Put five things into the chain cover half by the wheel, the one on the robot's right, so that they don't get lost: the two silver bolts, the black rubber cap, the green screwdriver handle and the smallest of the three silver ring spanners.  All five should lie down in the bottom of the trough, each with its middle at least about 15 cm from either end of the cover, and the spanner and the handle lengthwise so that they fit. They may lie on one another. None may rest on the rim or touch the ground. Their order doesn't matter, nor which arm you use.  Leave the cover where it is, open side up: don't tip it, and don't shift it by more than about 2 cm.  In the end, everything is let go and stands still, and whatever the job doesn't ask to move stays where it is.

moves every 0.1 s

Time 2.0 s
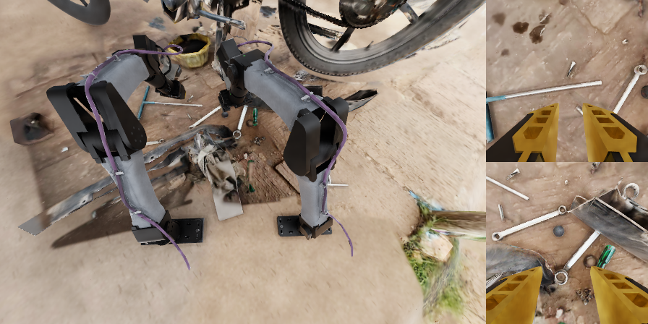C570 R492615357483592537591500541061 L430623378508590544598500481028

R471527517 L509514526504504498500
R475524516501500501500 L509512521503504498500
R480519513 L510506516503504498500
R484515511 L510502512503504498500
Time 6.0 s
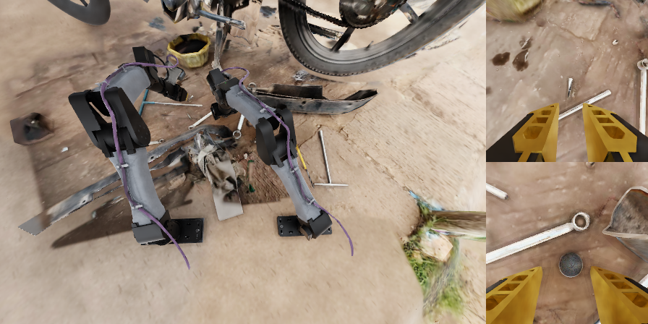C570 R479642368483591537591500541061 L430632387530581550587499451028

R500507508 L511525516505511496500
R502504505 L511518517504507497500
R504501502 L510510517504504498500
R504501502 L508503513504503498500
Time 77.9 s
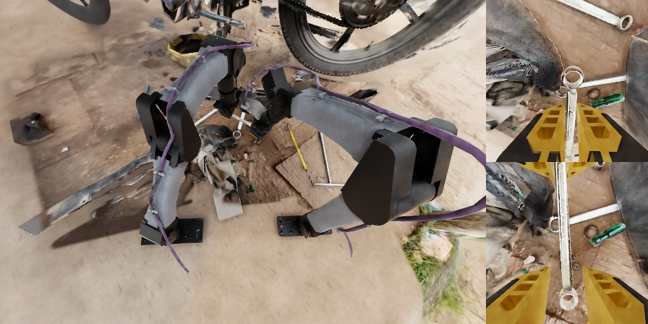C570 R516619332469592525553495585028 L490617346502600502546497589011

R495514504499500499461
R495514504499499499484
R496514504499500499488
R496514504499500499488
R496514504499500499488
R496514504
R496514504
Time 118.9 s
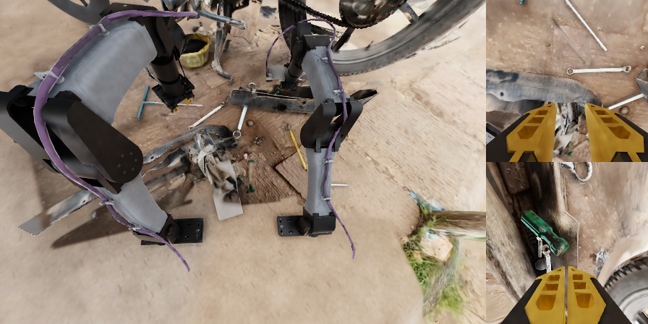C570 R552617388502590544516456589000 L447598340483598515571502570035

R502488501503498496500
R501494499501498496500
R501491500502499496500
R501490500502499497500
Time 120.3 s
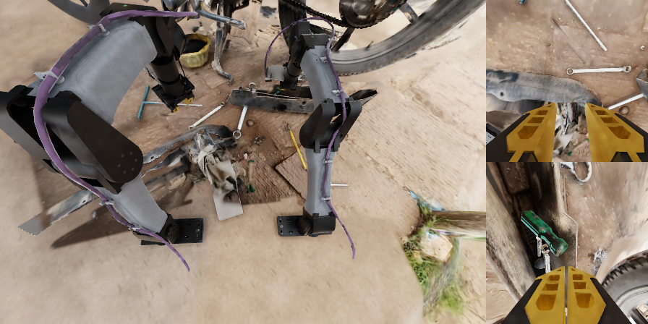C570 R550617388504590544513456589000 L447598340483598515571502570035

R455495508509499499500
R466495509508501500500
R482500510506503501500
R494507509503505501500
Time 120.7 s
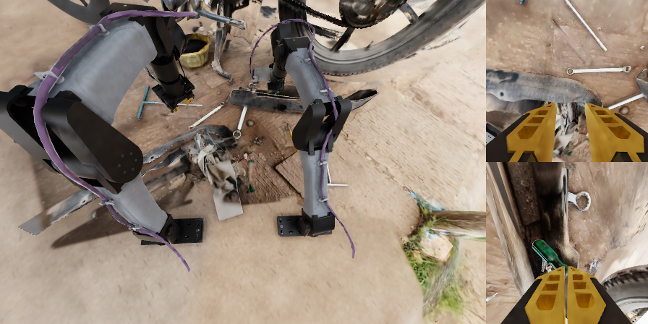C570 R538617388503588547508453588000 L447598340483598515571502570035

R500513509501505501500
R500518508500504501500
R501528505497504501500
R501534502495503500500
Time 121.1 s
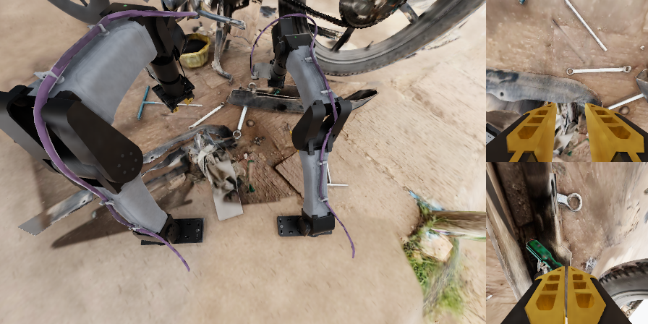C570 R538615389503586550510450586000 L447598340483598515571502570035

R501535502495503500500
R501533502495503501500
R501532502495503501500
R501533501495503501500
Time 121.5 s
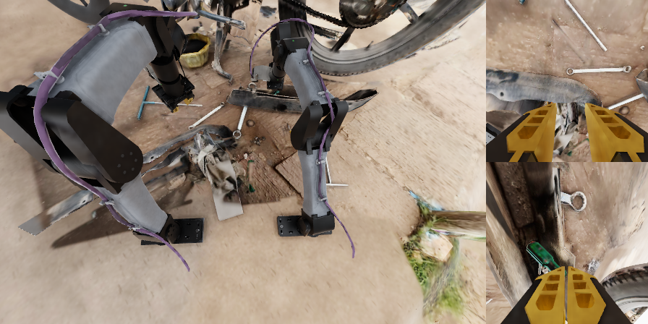C570 R538618390503587549510451586000 L447598340483598515571502570035

R501533500495503501500
R502530499495503501500
R502530499495503500500
R502528500495503500500
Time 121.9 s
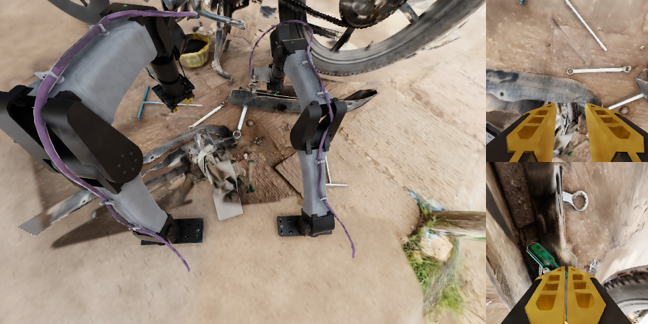C570 R538619390503587549510451587000 L447598340483598515571502570035

R502528500495503500500
R501528499495503501500
R502527497495503501500
R502526497495503501500
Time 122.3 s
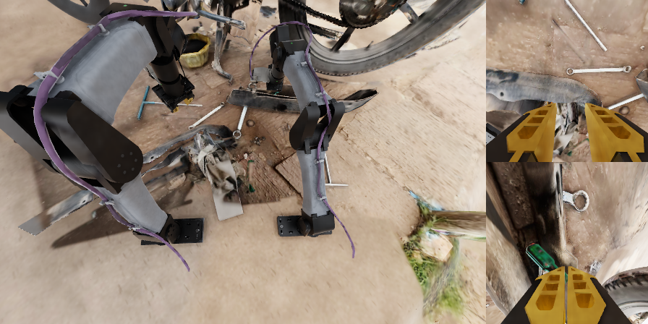C570 R538620390504588548510452587000 L447598340483598515571502570035

R502525498496503500500
R502518501498503501500
R502518501498503501500
R501516502498503501500
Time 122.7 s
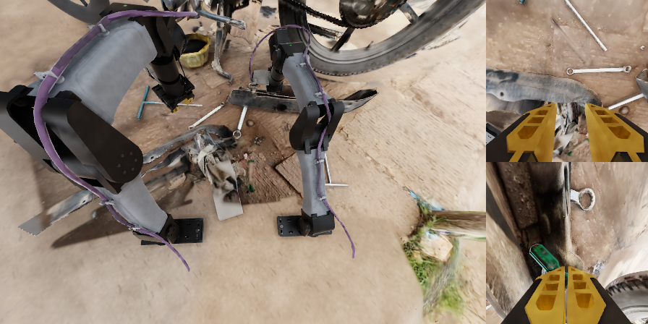C570 R538622389504589546510454588000 L447598340483598515571502570035

R501515502498503501500
R501515502499503501500
R501520500497503501500
R502523499496503501500
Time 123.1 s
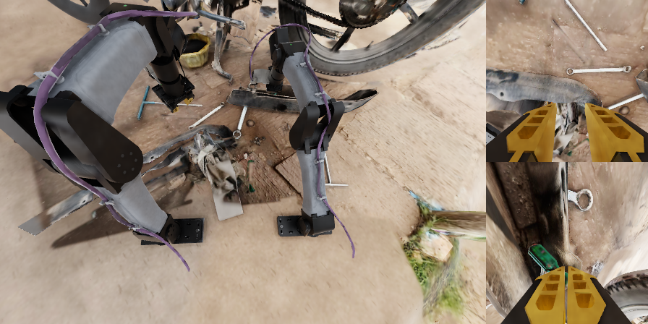C570 R538621389504588547510453588000 L447598340483598515571502570035

R501518501498503501500
R501518501498503501500
R502518501498503501500
R503519500497503501500
R503519499497503501500
R503518500497503501500
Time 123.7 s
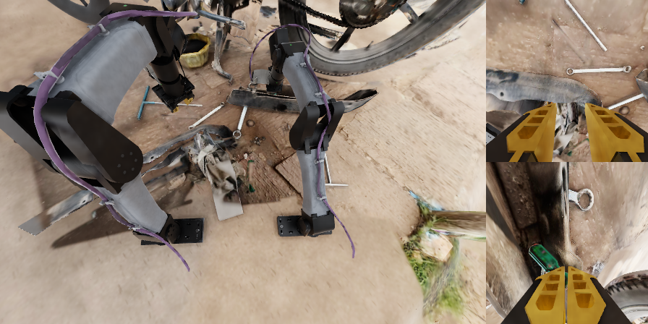C570 R538622389504589546510454588000 L447598340483598515571502570035

R503518500497503501500
R503517500497503501500
R503517500497503501500
R503517500497503501500
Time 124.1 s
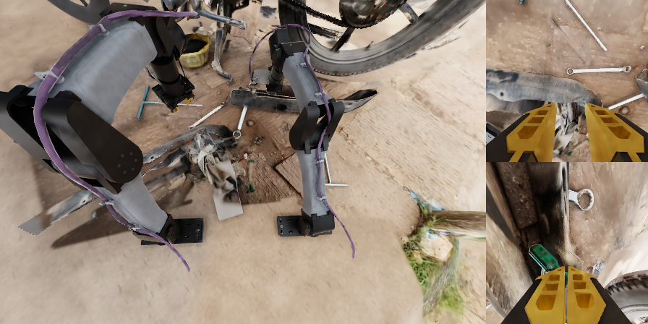C570 R538621389504588546510453588000 L447598340483598515571502570035

R503518500497503501500
R503519500497503501500
R503518499497502501500
R502518499497502500500
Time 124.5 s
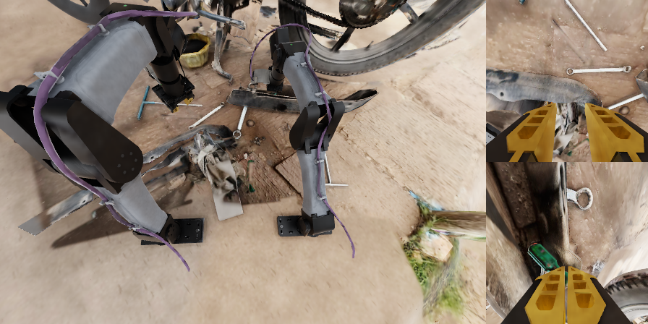C570 R538621389504588547511453588000 L447598340483598515571502570035

R502519499497502500500
R501518499497502501500
R501518499497502501500
R501518499497502500500
R501518499497502500500
R501518499497502500500
R501521499496501500500
R501524499496501500500
R501524499496501500500
R502521498496501500500
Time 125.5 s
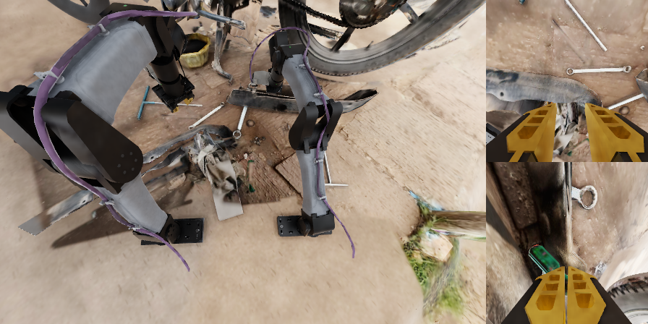C570 R538624389504589545511455588000 L447598340483598515571502570035

R502522498496501500500
R502524498496501500500
R502523498496501500500
R501521498496501500500
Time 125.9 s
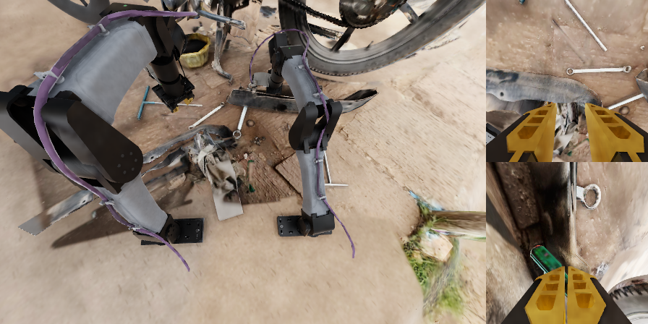C570 R538625389504590544511456589000 L447598340483598515571502570035

R501518500497501500500
R501517500
R501514500
R501511499
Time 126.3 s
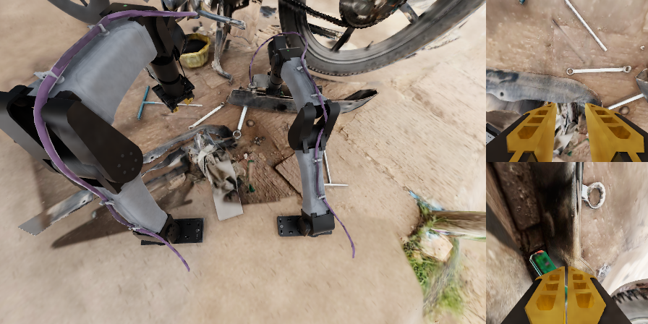C570 R538627389505590543511457589000 L447598340483598515571502570035

R501510499
R501510499
R501510499
R501510499
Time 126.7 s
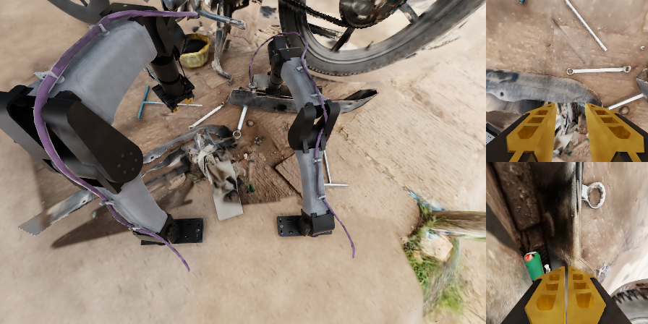C570 R538627389505590543511457589000 L447598340483598515571502570035

R501510499
R501510499
R501510499
R501510499
R501510499
R501498500501501501500
R501487502503501501500
R501469503506501502500
R500447505511501503500
R503434505513501503514
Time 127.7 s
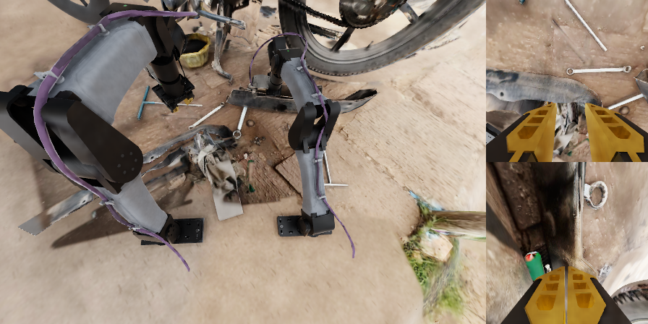C570 R538626389504590544511456589002 L447598340483598515571502570035

R505425504515501504507
R511435503513501503519
R517452501510501503513
R516469501507500502517
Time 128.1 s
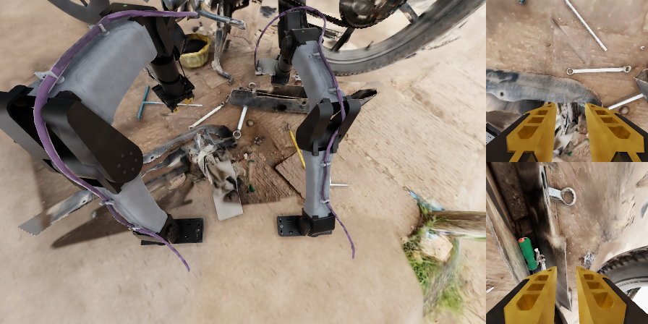C570 R542609389504585552514448584024 L447598340483598515571502570035

R513479501506499502509
R507479503506498502505
R502476504507497502500
R500472505508497502500
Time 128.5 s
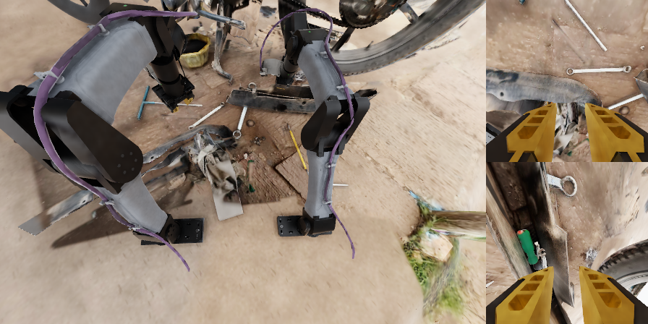C570 R546610388505586551516449584030 L447598340483598515571502570035

R501471504508497502500
R502471503508497502500
R503472503508497502500
R503474503507497502500
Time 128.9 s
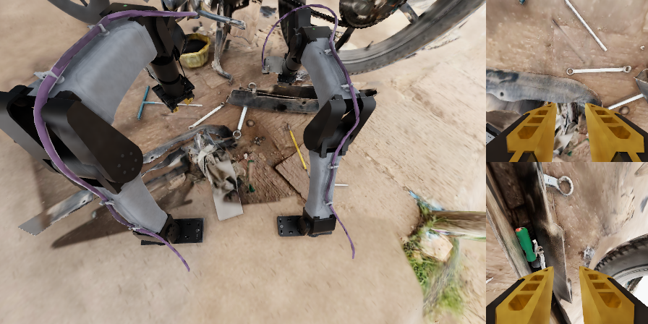C570 R548607388504585553516447583030 L447598340483598515571502570035

R503474504507497502500
R502475503507497502500
R502473503508497501500
R502472503508497501500
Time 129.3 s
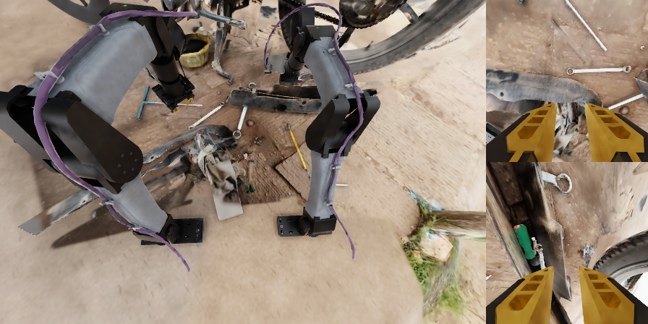C570 R549606387504584554516447583030 L447598340483598515571502570035

R502471503508497501500
R501474504507497502500
R500477503507497502500
R498479503506497502500
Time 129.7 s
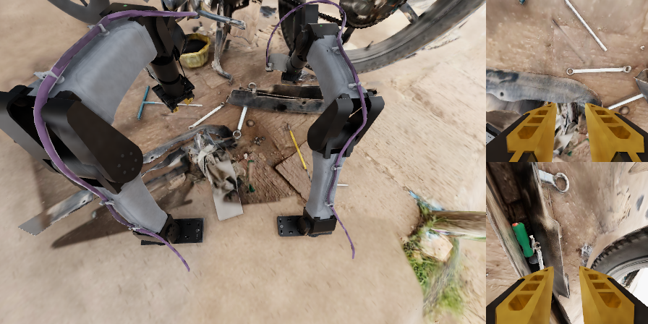C570 R550604387504584555517446582030 L447598340483598515571502570035

R497479503506497501500
R497479504506497501500
R497478504507497501500
R497478504507497501500
R497479504506497501500
R497479503506497501500
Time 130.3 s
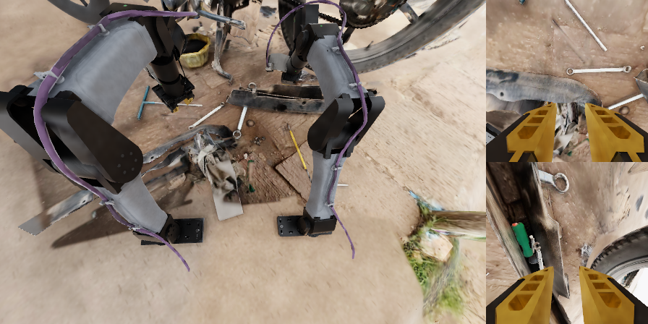C570 R550604388504584555516445582030 L447598340483598515571502570035

R497479503506497501500
R497479503506497501500
R497479503506497501500
R497479503506497501500
R498480503506497501500
R498485503505498501500
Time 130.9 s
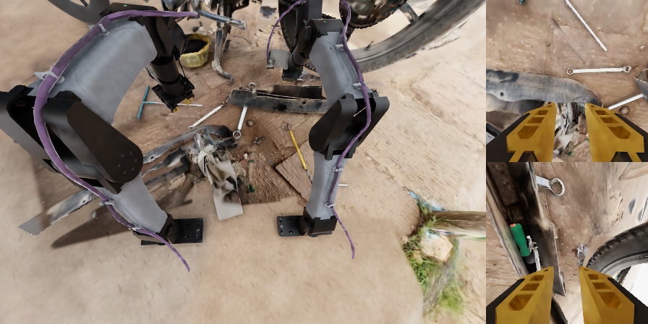C570 R550599388502581558515442580030 L447598340483598515571502570035

R499494502
R500503501
R500507500
R501505500
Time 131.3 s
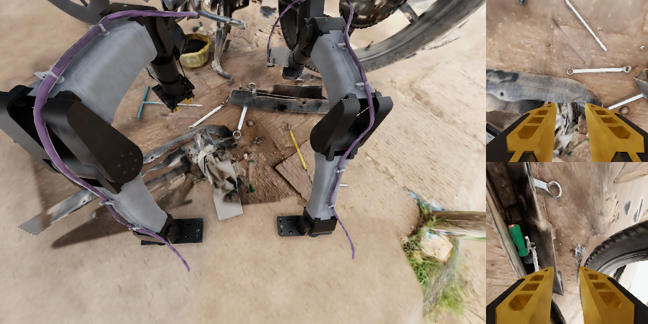C570 R549598388502580559515441579030 L447598340483598515571502570035

R501503501
R500502501
R500502501
R501502501
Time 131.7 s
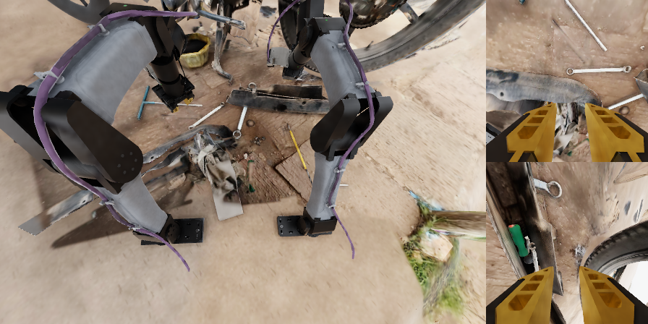C570 R549598388502580559515441579030 L447598340483598515571502570035

R501502501
R501502501
R501502501
R501502501
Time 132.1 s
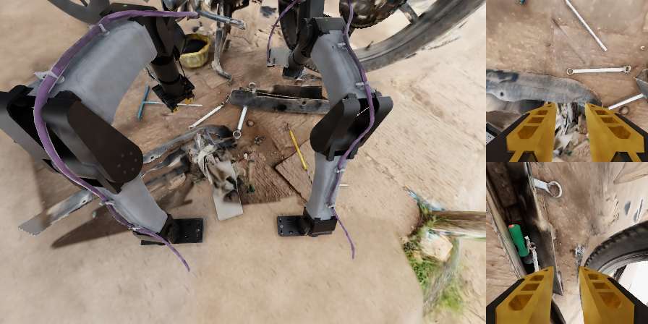C570 R549598388501580559515441579030 L447598340483598515571502570035

R500502501
R500502501
R500502501
R500502501
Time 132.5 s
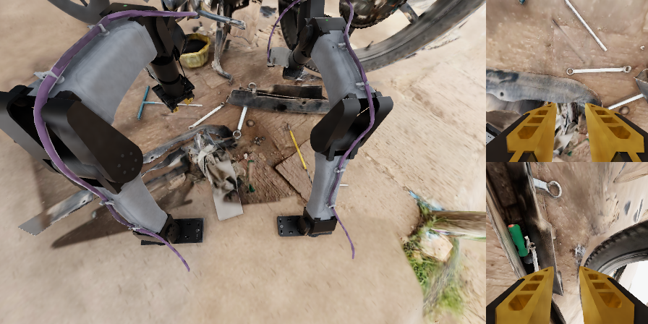C570 R550598388502580560515441579030 L447598340483598515571502570035

R500502501
R500502501
R500502501
R500502501
R500502501
done
